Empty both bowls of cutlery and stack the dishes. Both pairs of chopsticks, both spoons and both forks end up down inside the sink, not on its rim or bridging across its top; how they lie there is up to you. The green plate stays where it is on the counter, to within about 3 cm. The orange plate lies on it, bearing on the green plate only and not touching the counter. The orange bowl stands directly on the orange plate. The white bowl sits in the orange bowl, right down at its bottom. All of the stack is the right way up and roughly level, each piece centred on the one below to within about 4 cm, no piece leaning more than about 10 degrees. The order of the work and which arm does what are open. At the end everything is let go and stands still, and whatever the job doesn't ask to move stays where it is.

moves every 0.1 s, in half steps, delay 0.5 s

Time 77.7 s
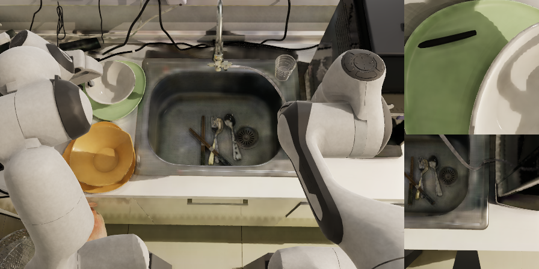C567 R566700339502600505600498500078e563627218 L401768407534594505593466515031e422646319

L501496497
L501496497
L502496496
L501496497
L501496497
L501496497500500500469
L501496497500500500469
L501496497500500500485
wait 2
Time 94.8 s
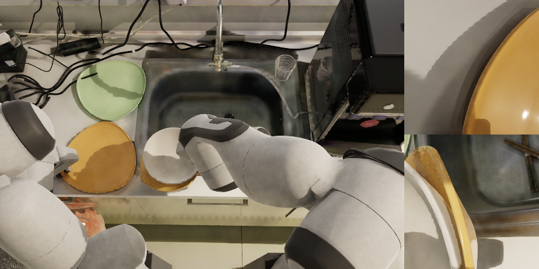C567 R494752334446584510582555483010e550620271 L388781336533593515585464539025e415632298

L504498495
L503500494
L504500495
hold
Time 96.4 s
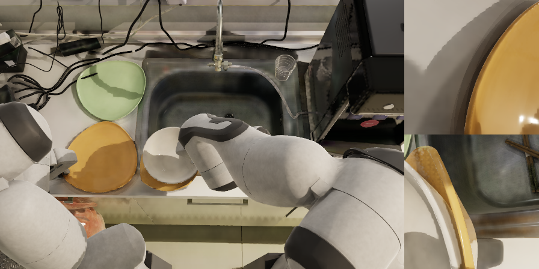C567 R494752334446584510582555483010e550620271 L388780334539590517582457538010e414631297

L492508507
L495510503
L497512502
L498510501
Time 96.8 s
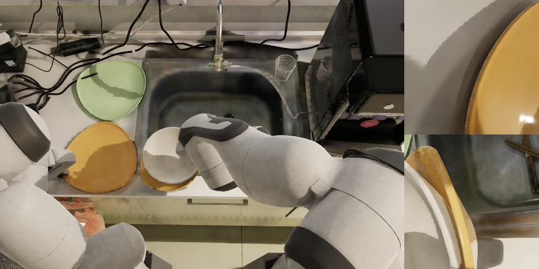C567 R494752334446584510582555483010e550620271 L388779335540590518582456537010e414631296

L500508500
L500506500
hold
hold
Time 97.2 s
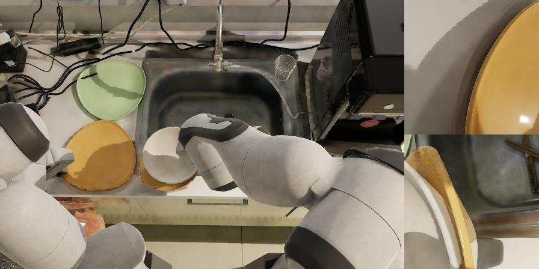C567 R494752334446584510582555483010e550620271 L387779336540590519582455537010e413631297

hold
hold
hold
hold
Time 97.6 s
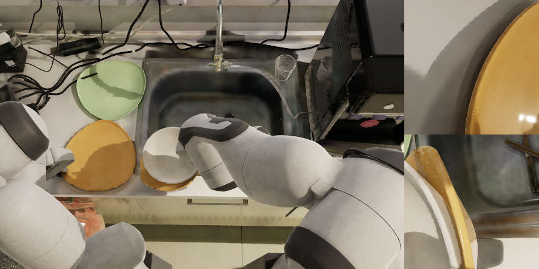C567 R494752334446584510582555483010e550620271 L387780336541589519581455537010e412632298

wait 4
L502504499498500501514
L504506500498500501508
L504504500498500501508
L504500502
L505496504
L505496504
L505496504
L505496504
L505496504
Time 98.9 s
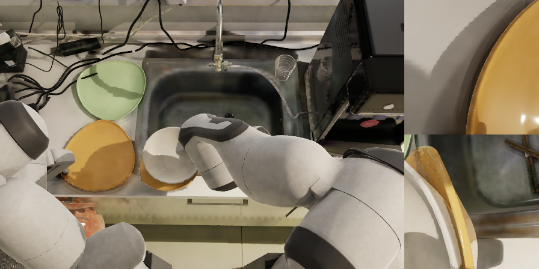C567 R494752334446584510582555483010e550620271 L387781335540590518581456538016e412633298

L505496504
L505496504
L505496504
L505496504
L505496504
L505496504
L505496504500500500485
L505496504500500500485
L503496505500500500489
L503496505500500500489
L503496505500500500489
L503496505
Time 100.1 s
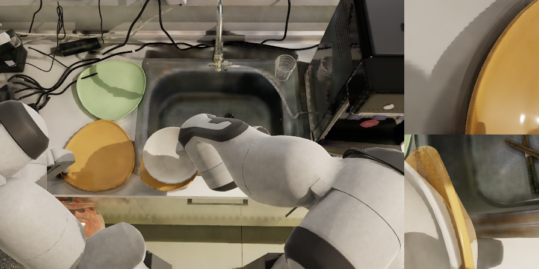C567 R494752334446584510582555483010e550620271 L387781335540590518581456538012e412633298

L503496505
L505496504
L504496502
L504496502
L503496501
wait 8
L490490492502500499490
L480484482502500496490
L480470482506500490490
L480458482510500482490
L483440482514502476490
L486428485516504472490
L495406491516504472491
L504390495515504475492
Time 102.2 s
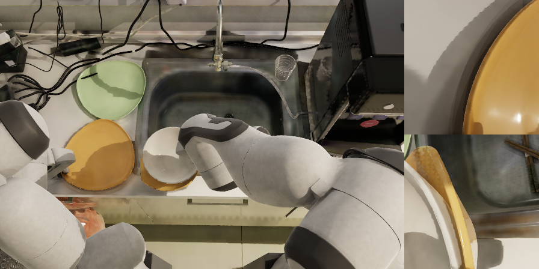C567 R494752334446584510582555483010e550620271 L387781336541589518581455538012e412632297

L515376498512504481493
L523366500510502485494
L534358499507502491495
L541356495504502495496
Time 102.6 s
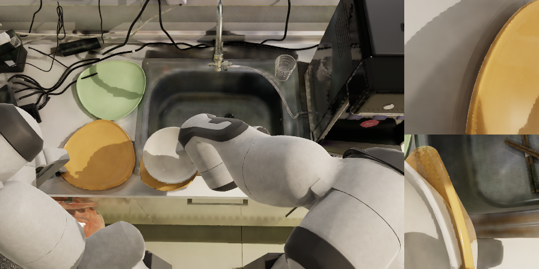C567 R494752334446584510582555483010e550620271 L387775335553582523573442536008e412630294

L548354491
L555354491
L554368513503502501496
L550382533501498502496
